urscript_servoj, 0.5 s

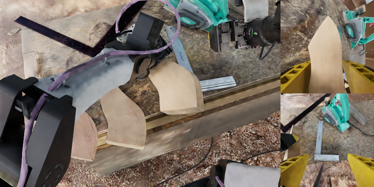R joints -33 77 65 -42 -17 -22, 320 -380 199, 64 -7 -77, -10 -100 1, 94. L joints -48 129 99 -16 -2 -62, 408 -202 83, 50 -48 -72, 10 -79 60, 67. Camera 29 -23 595, 45 -17 -87, -32 -95 1
servoj([-0.5737, 1.3481, 1.1419, -0.7309, -0.2920, -0.3849]) # right
rq_move(0) # right
servoj([-0.8301, 2.2456, 1.7295, -0.2819, -0.0414, -1.0852]) # left
rq_move(75) # left

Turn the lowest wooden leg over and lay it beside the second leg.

servoj([-0.5711, 1.3525, 1.1452, -0.7326, -0.2934, -0.3822]) # right
servoj([-0.9067, 2.3865, 2.0237, -0.6955, -0.3460, -0.9201]) # left
rq_move(185) # left
